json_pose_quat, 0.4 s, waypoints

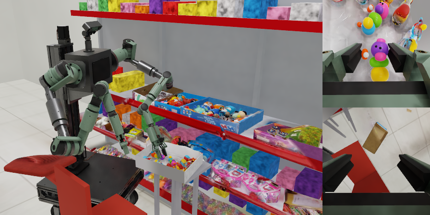R 420 -460 40, 31 0 -95, 59 -78 20, 75. L 461 -46 -193, 50 -31 -81, -27 -94 20, 46. Camera 1025 -1614 738, -32 88 -34, 94 34 0
{"right": {"position": [0.420, -0.460, 0.040], "rotation": [0.054, 0.933, 0.324, 0.150], "gripper": 0.075}, "left": {"position": [0.461, -0.046, -0.193], "rotation": [0.136, 0.946, -0.102, 0.277], "gripper": 0.046}}

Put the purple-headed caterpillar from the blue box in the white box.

{"right": {"position": [0.418, -0.463, 0.041], "rotation": [0.053, 0.933, 0.324, 0.150]}, "left": {"rotation": [0.135, 0.946, -0.104, 0.276], "gripper": 0.066}}
